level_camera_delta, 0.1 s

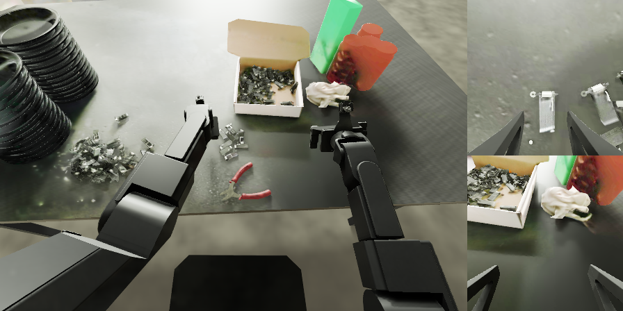R 298 507 389, 8 52 85, 99 -15 0, 99. L -99 602 423, -4 97 26, 99 1 12, 47. Base. Camera 622, 0 87 50, 100 0 0

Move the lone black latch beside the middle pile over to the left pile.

R500500500 L499504500500500500501 B500500500
